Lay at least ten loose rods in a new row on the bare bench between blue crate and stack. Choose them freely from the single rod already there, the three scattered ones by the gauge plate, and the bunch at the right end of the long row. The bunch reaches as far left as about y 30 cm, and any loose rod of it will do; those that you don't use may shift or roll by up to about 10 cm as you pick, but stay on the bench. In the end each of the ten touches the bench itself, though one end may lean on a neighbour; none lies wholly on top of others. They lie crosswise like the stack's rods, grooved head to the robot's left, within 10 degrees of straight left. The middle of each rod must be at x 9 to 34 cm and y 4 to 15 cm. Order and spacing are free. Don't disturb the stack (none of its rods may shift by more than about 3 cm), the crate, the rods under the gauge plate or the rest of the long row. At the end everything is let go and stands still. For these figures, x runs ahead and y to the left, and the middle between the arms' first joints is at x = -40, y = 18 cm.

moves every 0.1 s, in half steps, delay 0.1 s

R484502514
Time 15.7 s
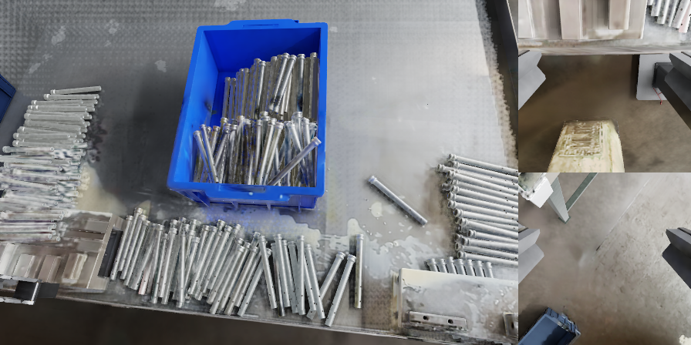C568 R624633229502595531583481552082e666589186 L393631256502600502599499486082e351585234

R470500532500498502500 L499496504
R439498558501494506500e465502561 L499496504
R417500577501494508500e451500575
R403498593503494510492
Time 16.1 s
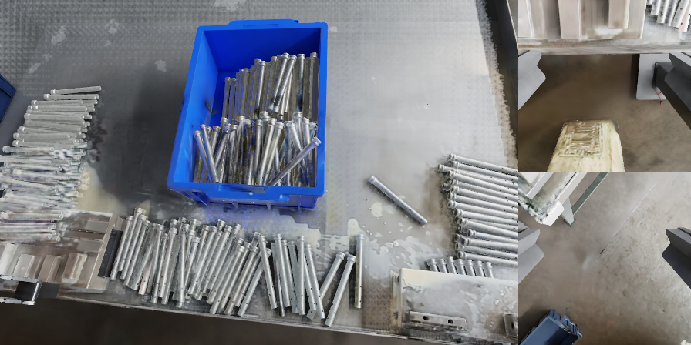C568 R615634236500596530582483555082e660591194 L393631256502600502599499486082e351585234

R395498596503494510492
R393502594501492510491
R393502594501492510495
R393502594501492508493
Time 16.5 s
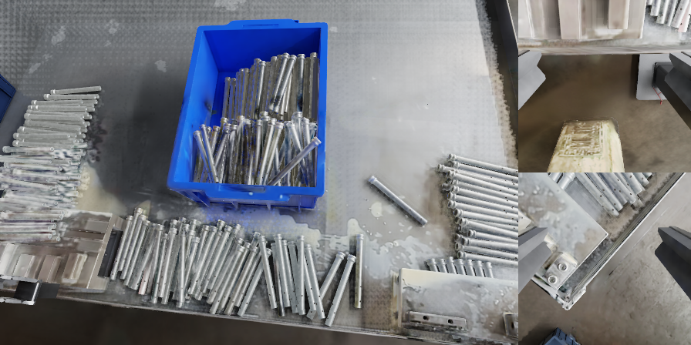C568 R594636255492595530580488559073e645592208 L393631256502600502599499486082e351585234

R392502592501492508495
R390500590501492510493e400502542
R392500592501492508495e394500537
R392504588499494508493
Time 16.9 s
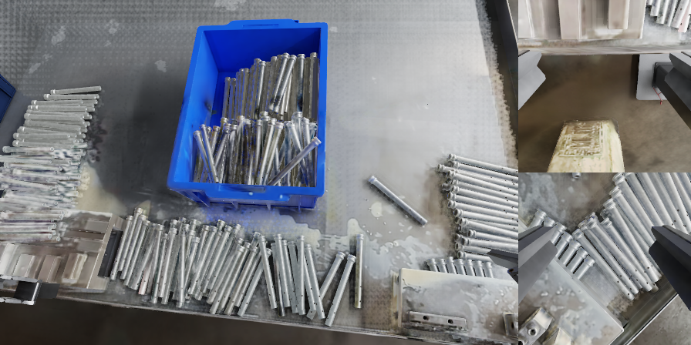C568 R573637274485594529577492564065e627592218 L393631256502600502599499486082e351585234

R390502590501494510495
R397500583501494508494
R402504574499494508500e332482492
R427522543497496506500
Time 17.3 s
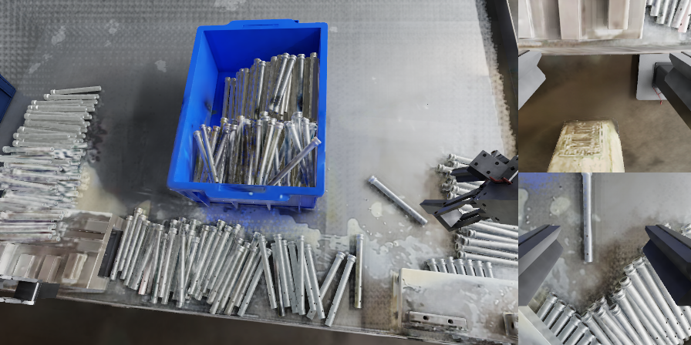C568 R553638294478593530573495568059e604590222 L393631256502600502599499486082e351585234

R449540514497498504500
R483538508
R498536502
R502522500
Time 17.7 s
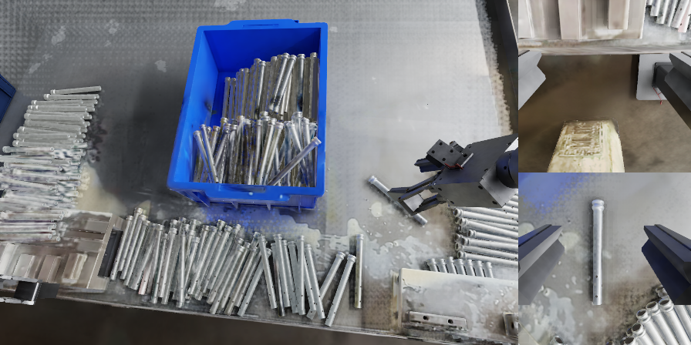C568 R545645299475592529572497569058e591589220 L393631256502600502599499486082e351585234

R500506500
hold
hold
hold
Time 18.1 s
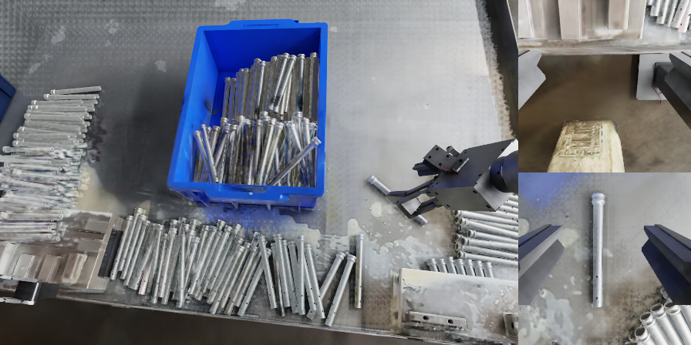C568 R545647298475593529572498569058e591591219 L393631256502600502599499486082e351585234

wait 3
R498524496500502504469
R497550494503502510469
R499562492503500508472
R501564494500500504489
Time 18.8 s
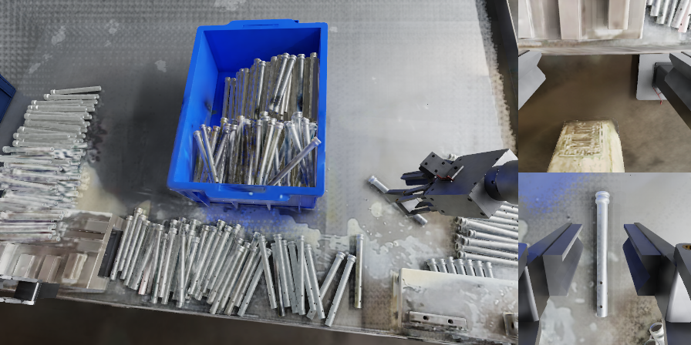C568 R544653298472591530573499569027e592595217 L393631256502600502599499486082e351585234

R500546496500500500495
R501528496
R500512498500500500480
R500504500500500500480
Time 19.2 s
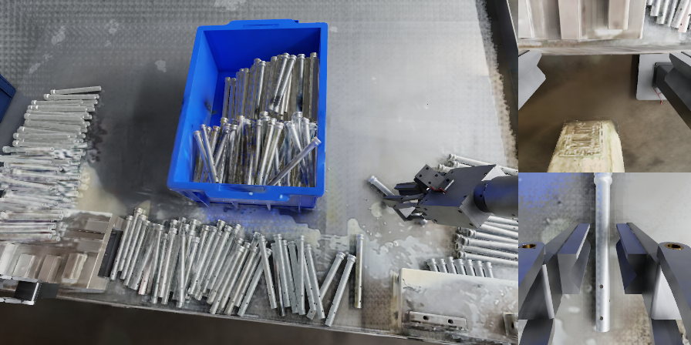C568 R544661298471591531573500568020e593600214 L393631256502600502599499486082e351585234

R500500500500500500491
R500500500500500500491
R500500500500500500491
R500482500
R498462502
R495452507
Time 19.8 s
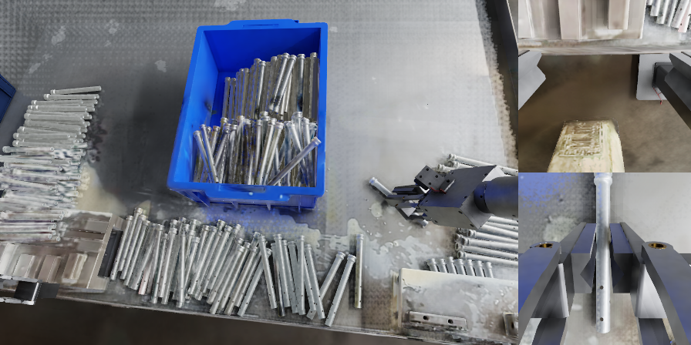C568 R544661297471591530573500569009e593600214 L393631256502600502599499486082e351585234

R491448511
R495468507e485484506
R499490504e488496499
hold
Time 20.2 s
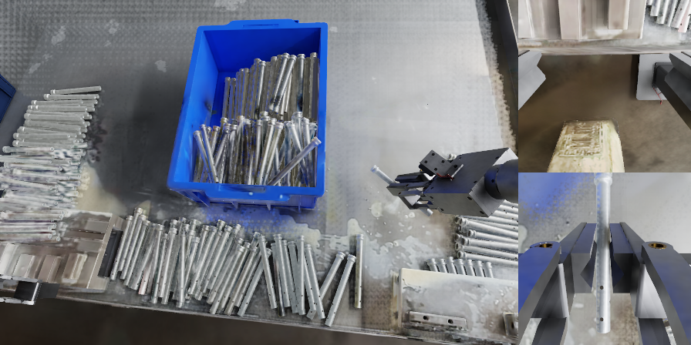C568 R543651299471591531573499569009e592595217 L393631256502600502599499486082e351585234

hold
hold
R499498510505490495491
R501498522511480491491
R499496542520464485491
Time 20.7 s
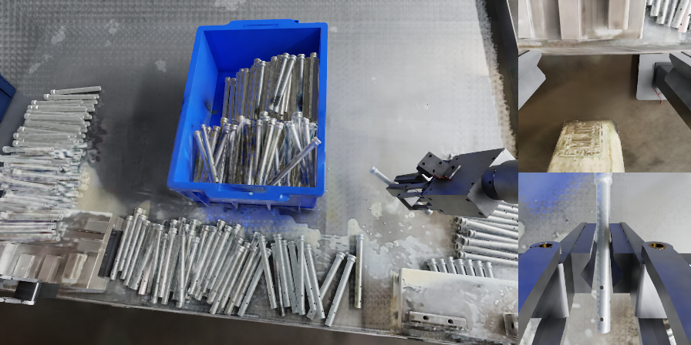C568 R543652300472591532569496573009e591595217 L393631256502600502599499486082e351585234

R499494559528450480491
R500492564532448482491
R498492567534448484491
R499504561533454490491
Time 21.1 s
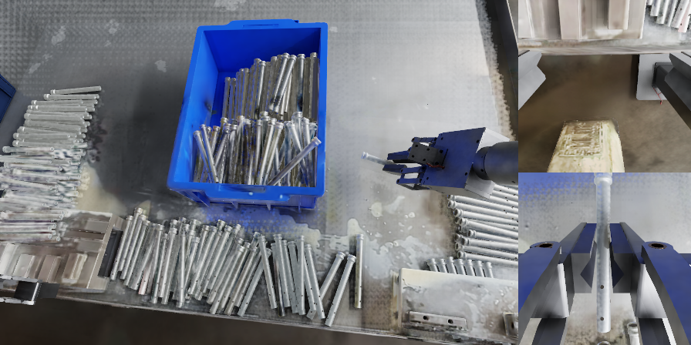C568 R542651312470587540535471589009e592592219 L393631256502600502599499486082e351585234

R501510556530460494491
R505528540516478498491
R505540526
R501532512e486488504
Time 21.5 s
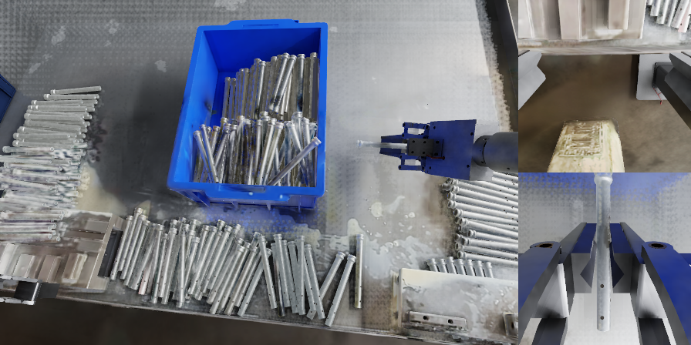C568 R542656322464581546512455588009e595592220 L393631256502600502599499486082e351585234

R499516506
R496510500500500500514
R498500500500500500508
R500498500500500500506
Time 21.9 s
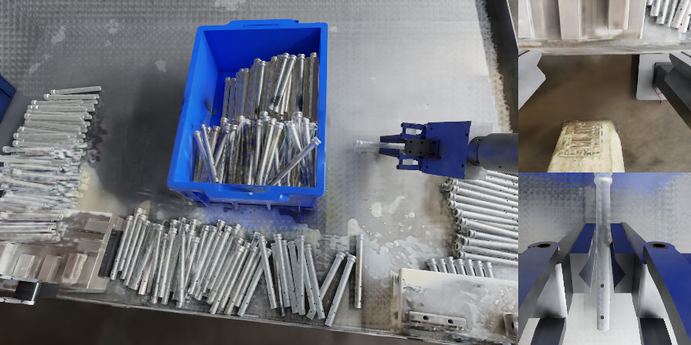C568 R543659323464581547512454588014e594590220 L393631256502600502599499486082e351585234

hold
hold
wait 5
R505490493
R509476489
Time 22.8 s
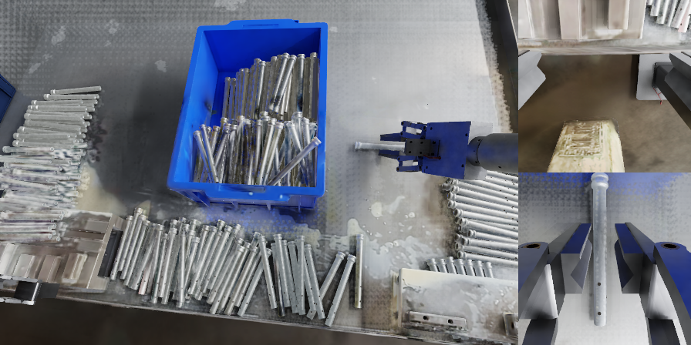C568 R543659323464581547512454588017e594590220 L393631256502600502599499486082e351585234

R517462476497514504500
R522448467493528509500
R503458445492544513504
R483474426488556516500
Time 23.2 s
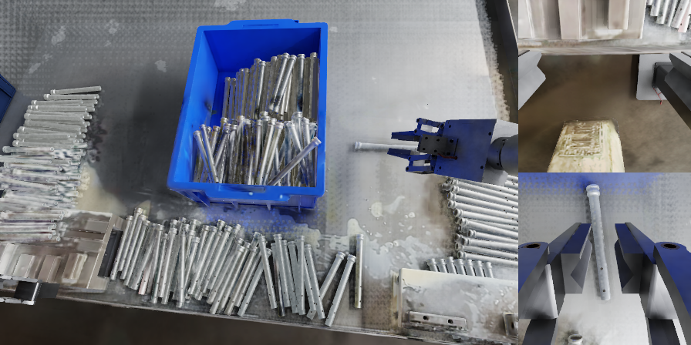C568 R545648318467580550530459586018e594597216 L393631256502600502599499486082e351585234

R465490414488556516509
R459494414488556516507
R456498417488556518510
R453494415488556518507
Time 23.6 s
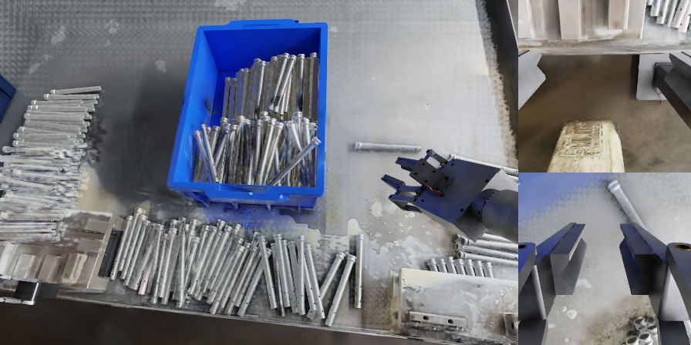C568 R540644301480581554570473566027e584605206 L393631256502600502599499486082e351585234

R453494415486556518510
R451492415486556518507
R451488415488556518510e449486482
R454488417488558518507e461480491
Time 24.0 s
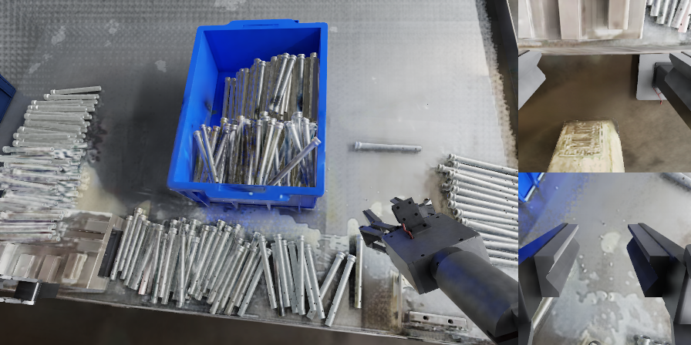C568 R533643286491585553593488534036e571606197 L393631256502600502599499486082e351585234

R458488423488556516510
R456486419488556516507
R456488419490556517509
R461486428490552515506
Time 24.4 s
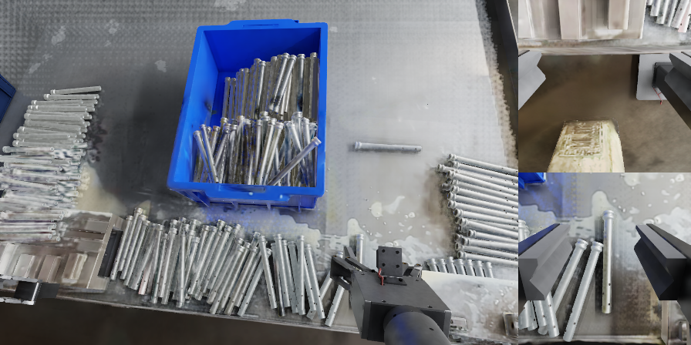C568 R523642266503590544598505482048e563600197 L393631256502600502599499486082e351585234

R472506449491534509506
R481522474497518504500
R488536487498510502500
R494538499
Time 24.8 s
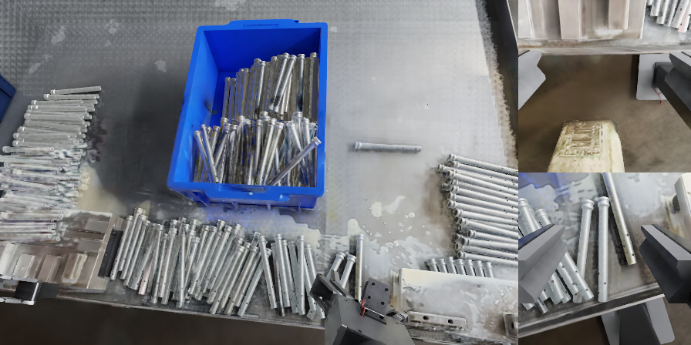C568 R518644257507592539591511459054e562596201 L393631256502600502599499486082e351585234

R498524500
R500508498
hold
hold
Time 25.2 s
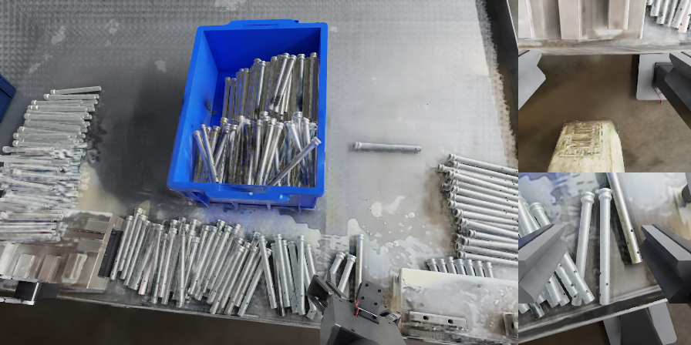C568 R517648257507592538591511459054e562597201 L393631256502600502599499486082e351585234

R493522489496500499471
R487544477492500497471
R488554481494500497471
R491556491496500499487
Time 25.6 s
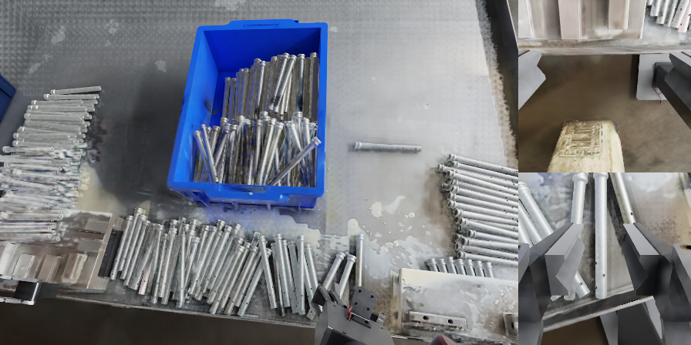C568 R516655254508593535590508458026e563597201 L393631256502600502599499486082e351585234

R496540497498500498494
R500526498
R500510500500498500483
R500502498500500500483
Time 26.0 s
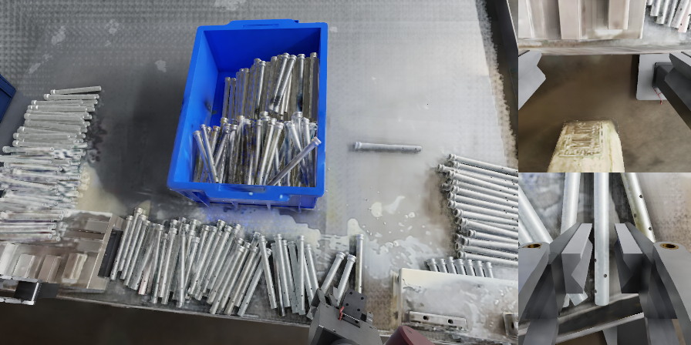C568 R515662253509594534590507458013e563598201 L393631256502600502599499486082e351585234

R500500500500500500490
R500500500500500500490
R500500500500500500490
R502482500
R504462500
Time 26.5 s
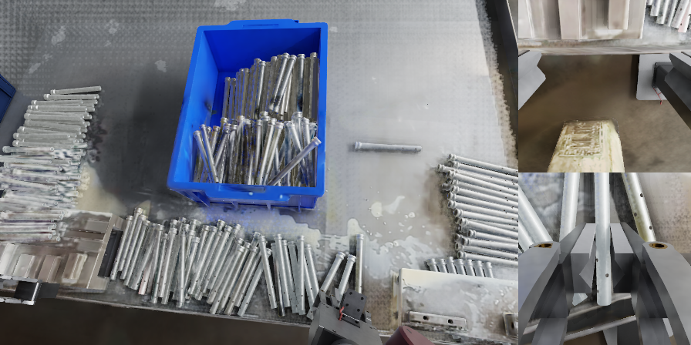C568 R515662253509594534590507458010e563598201 L393631256502600502599499486082e351585234

R508454501
R513452504
R509472505
R502492504
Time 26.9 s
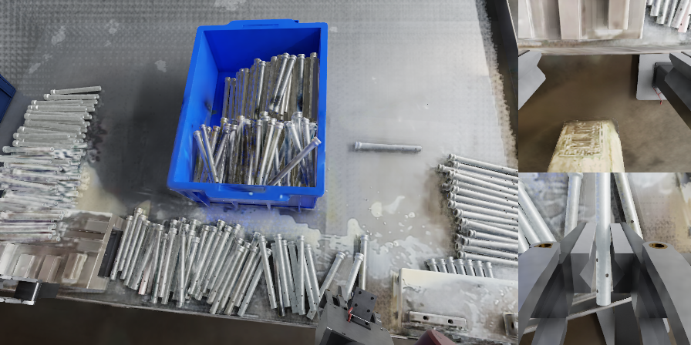C568 R517653253509594534591506458010e563596203 L393631256502600502599499486082e351585234

hold
hold
R505498507498488498491
R512496517498478496490
R522492534499462492491
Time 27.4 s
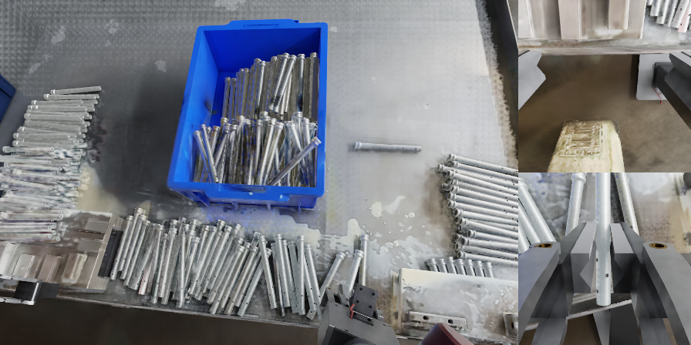C568 R517653254508594533593505464010e565595205 L393631256502600502599499486082e351585234

R530490545499448488491
R535490554498444486491
R537490558500442484491
R538492564504442483491
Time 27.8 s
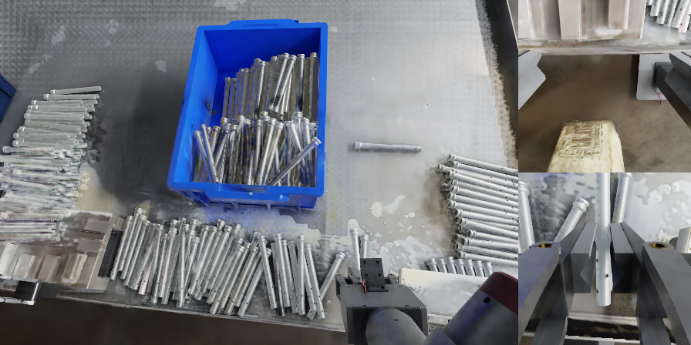C568 R523651263503594534600495505010e573595211 L393631256502600502599499486082e351585234

R539494570506440483491e541500519
R542496577506440483491e540502515
R540500582508442483491
R541502586512442484491
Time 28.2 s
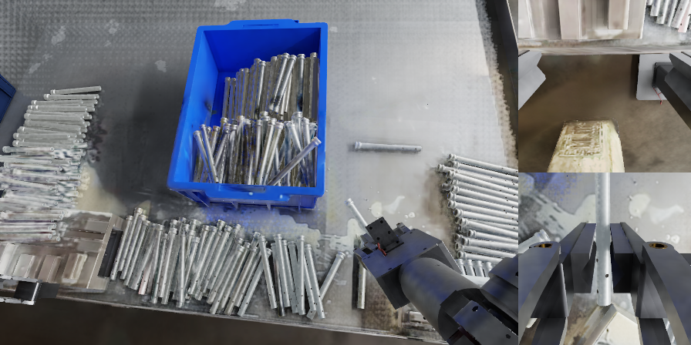C568 R529649276499592538587483546010e581594215 L393631256502600502599499486082e351585234

R544502593512440486491
R546504593513442488491
R544502595515442492491e549506504
R544504593513444494491e542504501
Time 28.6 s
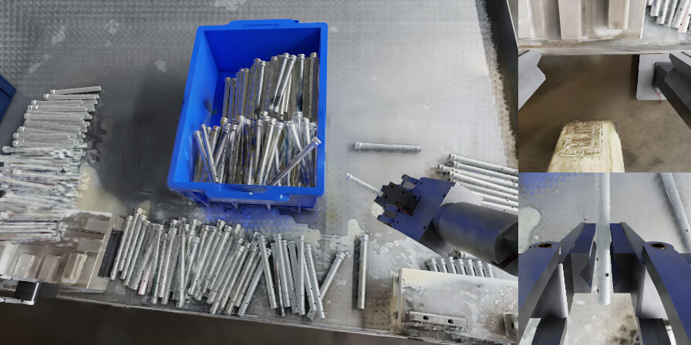C568 R537650294489590543554469578010e594593220 L393631256502600502599499486082e351585234

R541506590512446499491
R536512576510458499491
R528516561506472501491
R511530537502486502491
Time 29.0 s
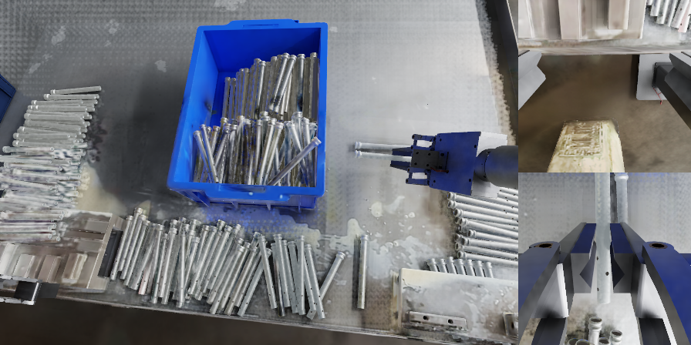C568 R546653315474586544514458590010e601592221 L393631256502600502599499486082e351585234

R501538522
R499530510
R498518502
R498510500500500500514
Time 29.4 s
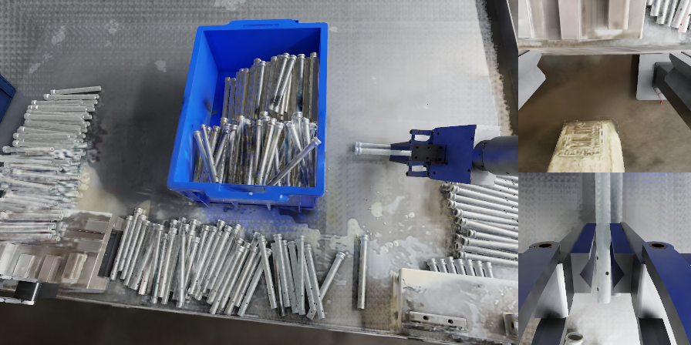C568 R547659319471585544512458590010e598591222 L393631256502600502599499486082e351585234

R498502500500500500508
R500500500500500500505
hold
hold
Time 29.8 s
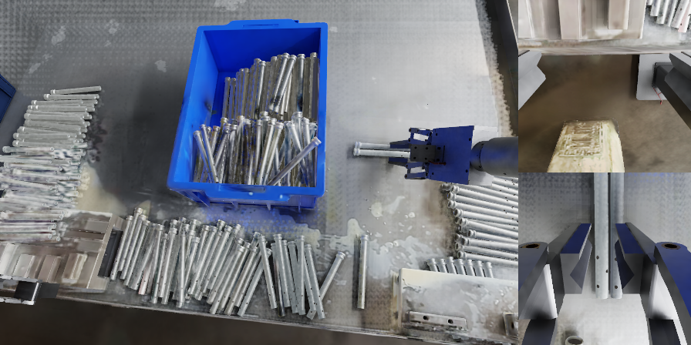C568 R547660319471585544512458590018e597591221 L393631256502600502599499486082e351585234

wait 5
R503488496
R507476489
R513458478498512502500
R518444470497524506500
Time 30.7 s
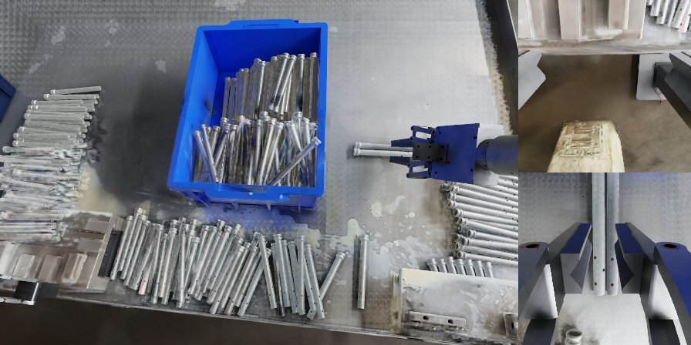C568 R547655318471585544514458590018e598592221 L393631256502600502599499486082e351585234

R502454451493540511505
R484468433492554513505e466540468
R471484425490556513510e443538463
R460492420490558515508
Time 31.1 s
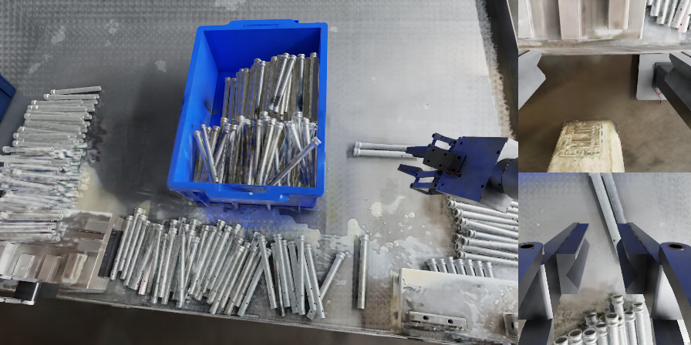C568 R547646307480585548548466581022e597598216 L393631256502600502599499486082e351585234

R456494423490558513511
R456492423490556513508
R454488423490556515511
R456490423490558515508
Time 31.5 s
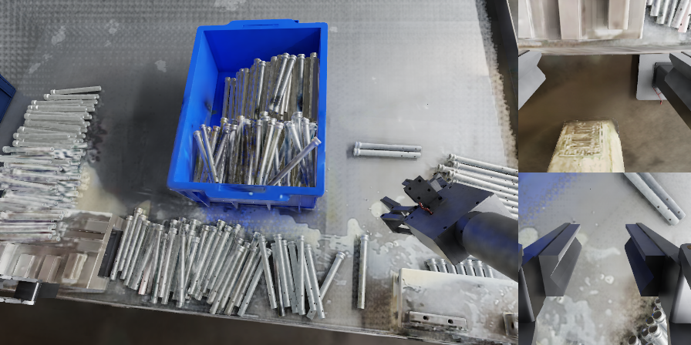C568 R540644291492587548583480552035e583601210 L393631256502600502599499486082e351585234

R457490425492556515511
R454488423492556515508
R457488425490554515511
R457488427490554513508e450472486
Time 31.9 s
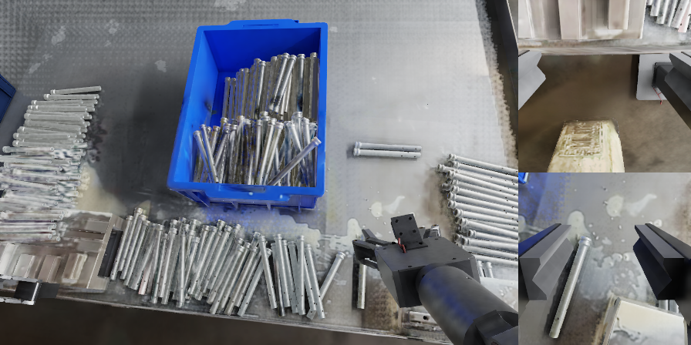C568 R532642275502590543599494510047e570599204 L393631256502600502599499486082e351585234

R470508449493536509507e475488491
R480526472497518504500
R492538485498510502500
R497540492
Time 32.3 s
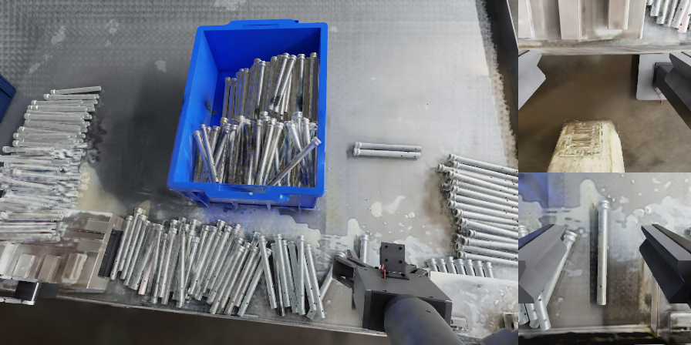C568 R526644266506592538599500485054e564597201 L393631256502600502599499486082e351585234

R500526498e515510504
R502508500e511502511
R504500503
hold
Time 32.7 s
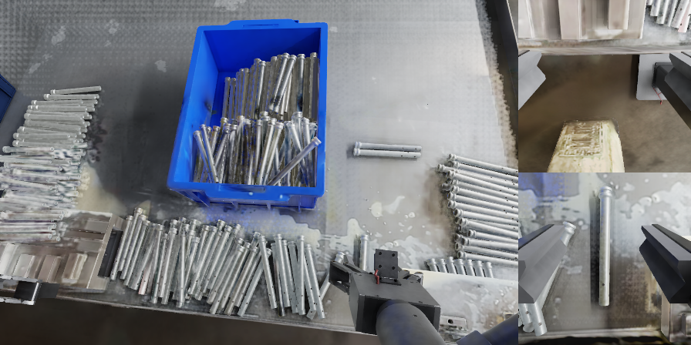C568 R526649265506593537599500485054e565599200 L393631256502600502599499486082e351585234

hold
R500520502504502500471
R502542504508502499471
R504556500506500499474
